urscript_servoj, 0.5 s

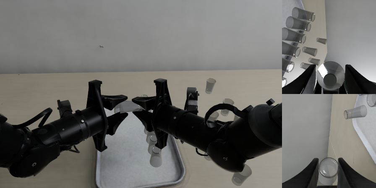R joints 33 112 -36 -14 -57 107, 352 -11 147, 68 70 -22, -28 -3 -96, 25. L joints -36 105 -33 6 -55 -103, 350 33 148, 74 -63 -24, 29 -2 96, 38. Camera 6 -21 462, 78 1 -63, 0 -100 -2
servoj([0.5776, 1.9494, -0.6211, -0.2395, -0.9883, 1.8621]) # right
rq_move(191) # right
servoj([-0.6273, 1.8345, -0.5704, 0.1112, -0.9531, -1.7992]) # left
rq_move(159) # left

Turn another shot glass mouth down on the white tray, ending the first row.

servoj([0.5137, 1.7716, -0.4764, -0.3244, -0.8886, 1.6484]) # right
rq_move(200) # right
servoj([-0.5066, 1.6793, -0.4140, 0.0979, -0.9609, -1.7897]) # left
rq_move(141) # left
